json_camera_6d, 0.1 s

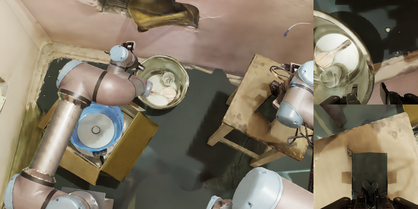R 449 -13 1335, 1 25 97, -70 -69 18, 15. L -99 -203 1891, 24 6 97, -83 -51 23, 40. Camera 1369, 0 -24 -97
{"right": {"position": [0.449, -0.013, 1.335], "rotation": [-0.710, 0.684, -0.167, -0.704, -0.687, 0.180], "gripper": 0.015}, "left": {"position": [-0.099, -0.203, 1.891], "rotation": [-0.513, 0.855, 0.071, -0.825, -0.515, 0.233], "gripper": 0.040}}

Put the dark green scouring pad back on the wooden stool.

{"right": {"position": [0.449, -0.012, 1.337], "rotation": [-0.710, 0.684, -0.166, -0.704, -0.688, 0.177], "gripper": 0.000}, "left": {"position": [-0.099, -0.201, 1.896], "rotation": [-0.513, 0.855, 0.070, -0.826, -0.514, 0.232], "gripper": 0.040}}
